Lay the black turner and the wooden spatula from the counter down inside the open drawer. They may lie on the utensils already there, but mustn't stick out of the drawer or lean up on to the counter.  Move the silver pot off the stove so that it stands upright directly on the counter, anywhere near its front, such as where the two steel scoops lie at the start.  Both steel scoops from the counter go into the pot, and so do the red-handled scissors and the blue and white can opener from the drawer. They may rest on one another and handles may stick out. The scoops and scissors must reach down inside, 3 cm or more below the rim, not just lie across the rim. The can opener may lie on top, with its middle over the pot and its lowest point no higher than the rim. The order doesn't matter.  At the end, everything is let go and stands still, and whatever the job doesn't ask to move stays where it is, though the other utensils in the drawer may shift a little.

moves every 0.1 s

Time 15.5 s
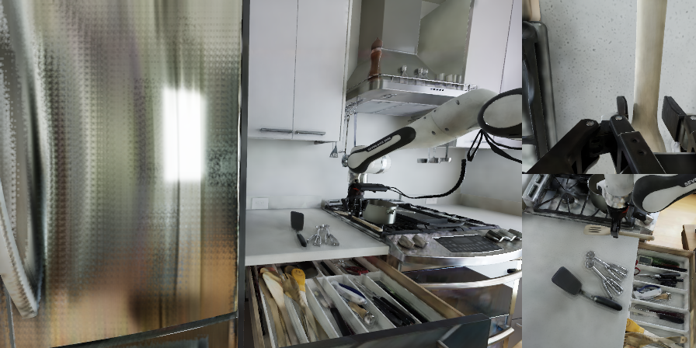C504 R615569461495600498401495485036e656469353

R463498426499525503490e505483444
R466501422499527502490e507484440
R472504419500529501490e508486437
R478508417500530500490e510488434
R487511417501531499490e511491432
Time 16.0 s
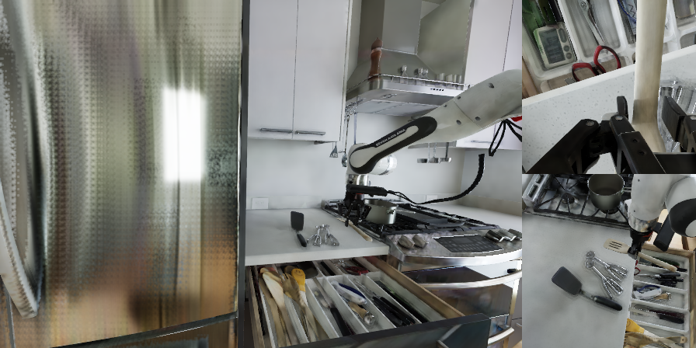C504 R599569433493600494402494517036e657464336

R494514419501532498490e513495431
R500517421502533497490e514498432
R505520425502532497490e515501433
R511522431503532497490e516504435
R516523438504531496490e516507438
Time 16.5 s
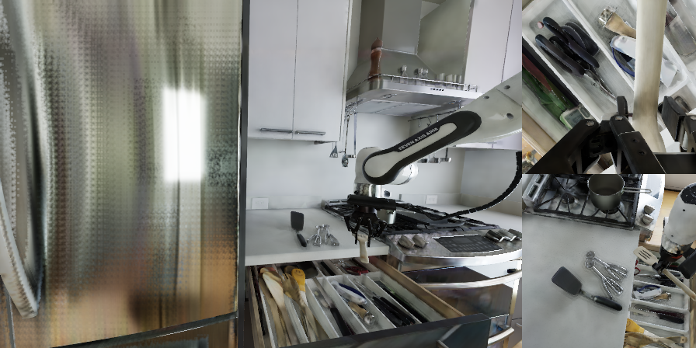C504 R596575406496600494414499551036e660463317

R520522446505529496490e516509443
R521521454505527496490e515510447
R521519462505524497490e515511453
R520517471506521498490e513510460
R518514479506517499490e512509467
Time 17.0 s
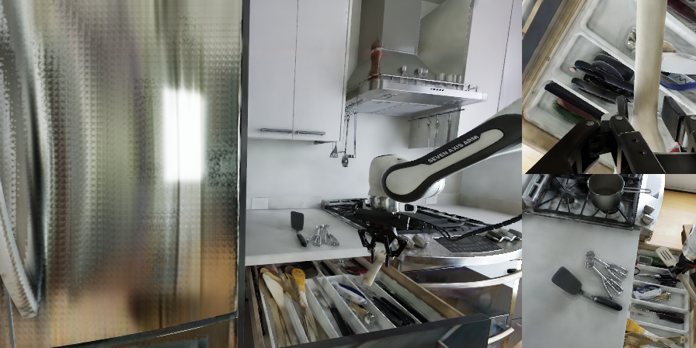C504 R602582390500600496432503574036e663465303

R514510486505512499490e510508475
R509506492504508500490e507506482
R505504497503505501490
R502503499503504501490
R502503500503503501490
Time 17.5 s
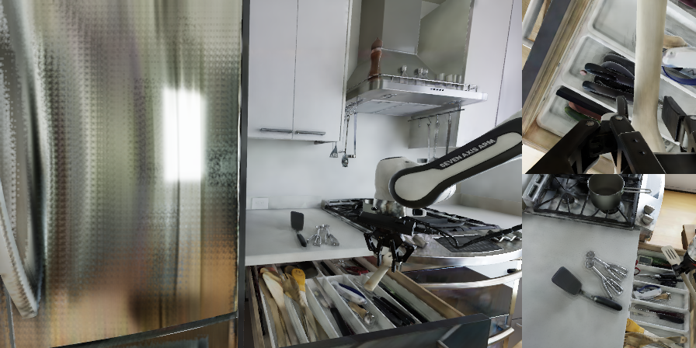C504 R604584387501600498437502578036e665467299

R502503500503503501490
R502503499502502501490
R501501499
hold
hold
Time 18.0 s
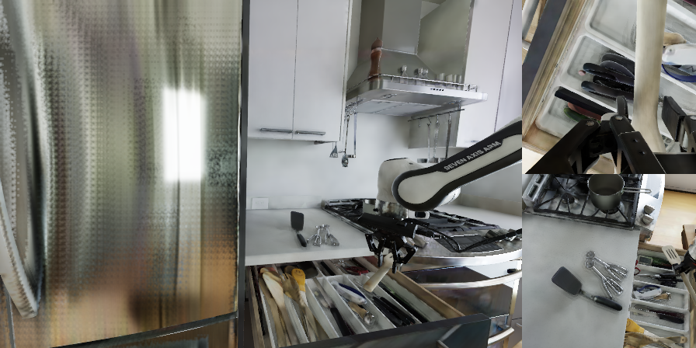C504 R605584387500600500439500579036e666467298

hold
hold
R499512500
R499523500
R499537499
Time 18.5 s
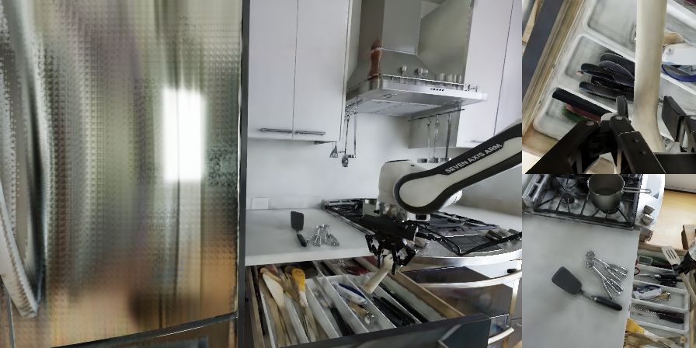C504 R605587387500600502439498579036e665467299

R499547499
R498545499
R498547500
R497548501
R497544502
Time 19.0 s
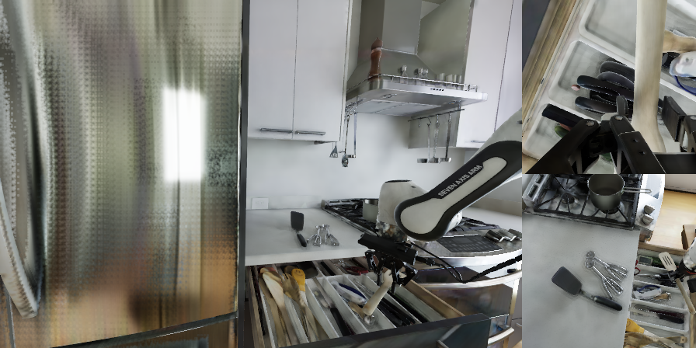C504 R605602387499600502439498579036e660464310

R498544502
R498544502
R499540503
R499536503
R499525503
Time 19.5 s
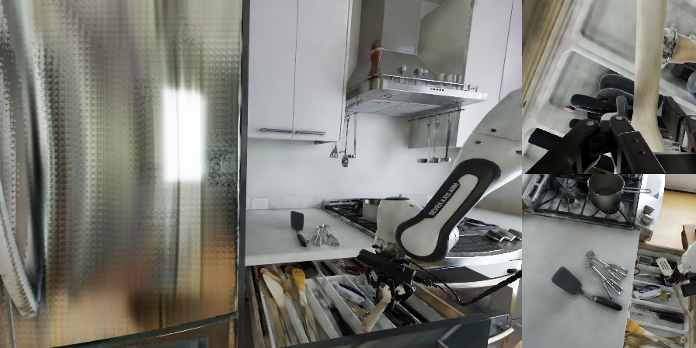C504 R605615386499600501440498580036e653463324

R499516503
R498508503499499499520
R498504504499499499520
R498502505500498499520
R498502505499498499512
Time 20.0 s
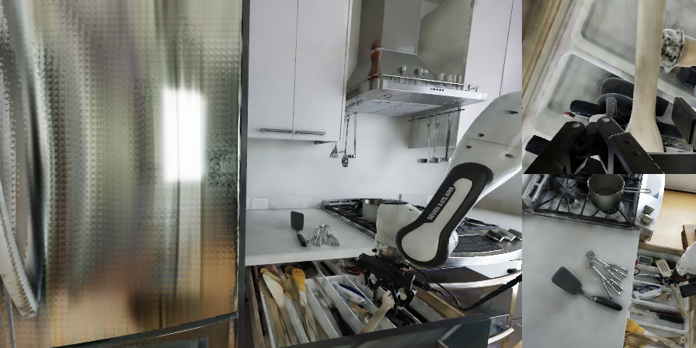C504 R605617386500600501440499580055e652464329

R498502504
R498503502
R499503501
hold
hold
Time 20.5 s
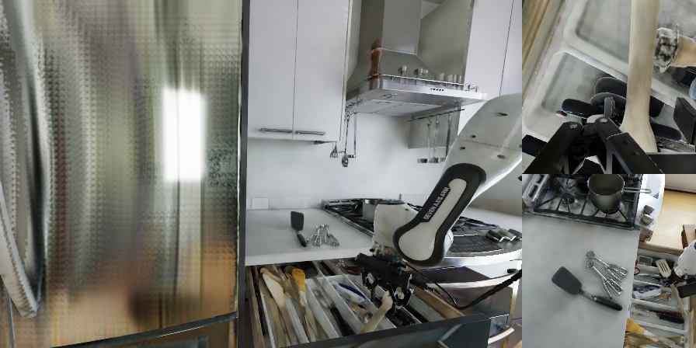C504 R604618388500600500439500579056e651464331

R501499498
R502499498
R502499498
R502486499
R502474499
R501454502502498500500
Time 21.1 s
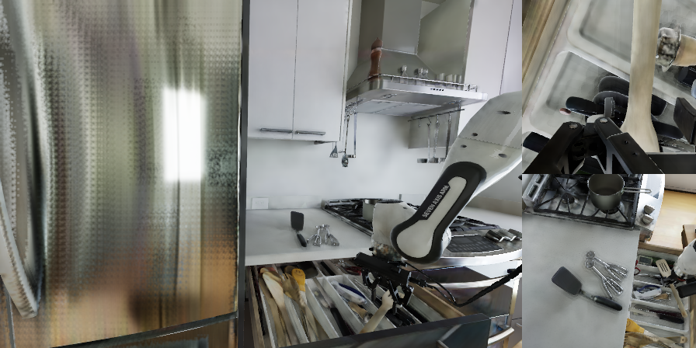C504 R605616387501600498440502580056e652464328

R499438504503495500500
R499427508505489500500
R499422510506485500500
R499423513506480499493
R499425514506477499493
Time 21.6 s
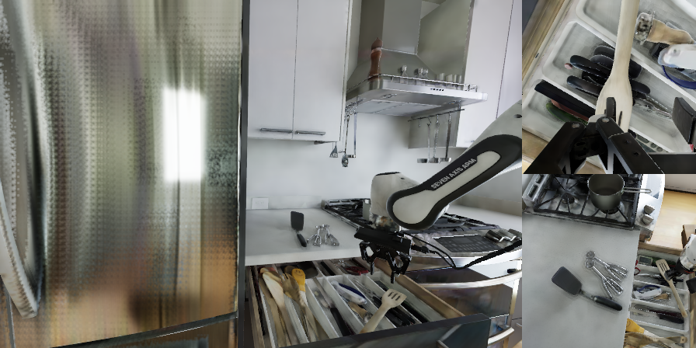C504 R604592392505600504430501571051e660465307

R500429516506476498493
R500432516505476498500
R499443513504479498500
R498454510503482499500
R497471504501487500500
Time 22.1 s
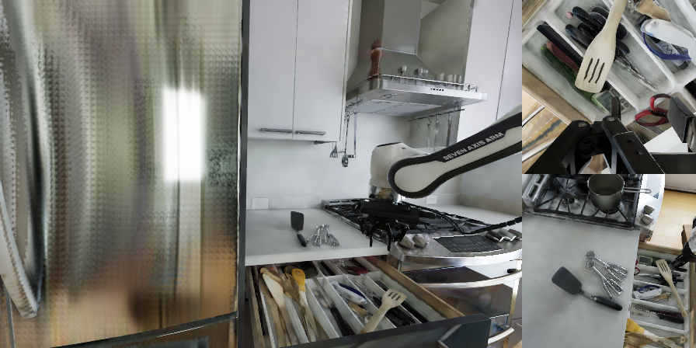C504 R605571398508599512416500554047e665468296

R497485500500490501500
R497493498499493501500
R497497498499494501500
R497497498499495501500
R497497498499495502500
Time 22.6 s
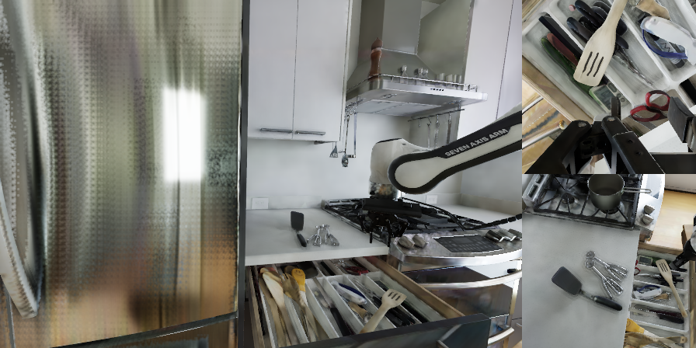C504 R605569398508599513413501550047e665468296

R497497498499497502500
R498497499
R499498499
hold
hold
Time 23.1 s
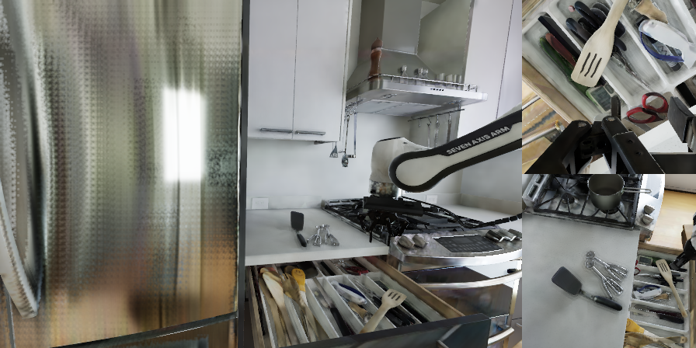C504 R604568398507599513412500548047e666468297

hold
R498499504501499500500e499499503
R494497517503497499500e496495514
R488494537506494498500e491490530
R481492561509490497500e485486549
R474494583512487496500e479483570
R467500598513485496500e474484586
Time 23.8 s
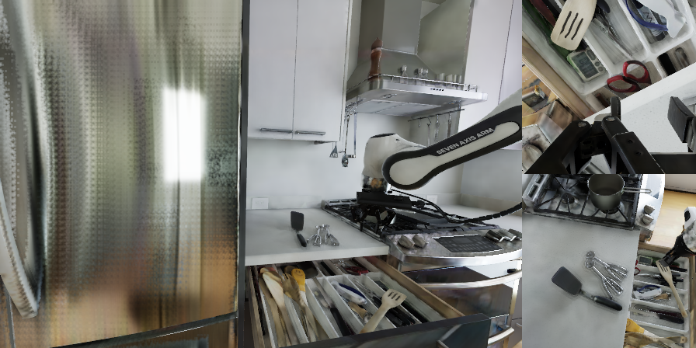C504 R602562414509596525408499538047e664466305

R463507607513483496500e470489597
R460514608512483496500e469496600
R460520602511483497500e470503597
R462523591510485497500e472509587
R466524574509487498500e476512572
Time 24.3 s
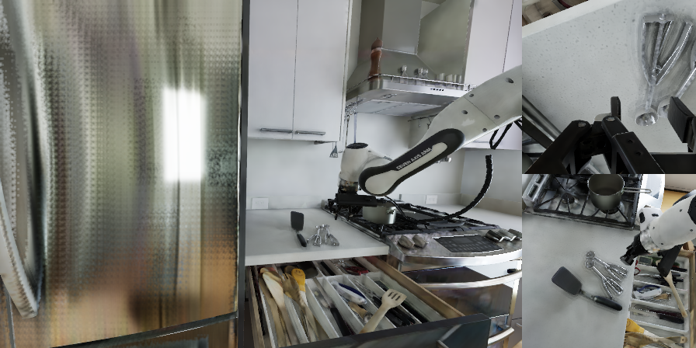C504 R593565449508590542402501517047e656464333

R472519552506491499500e481511552
R478513531504495501500e488508532
R483506516503497502500
R487502507502498502500
R489501504502499502500
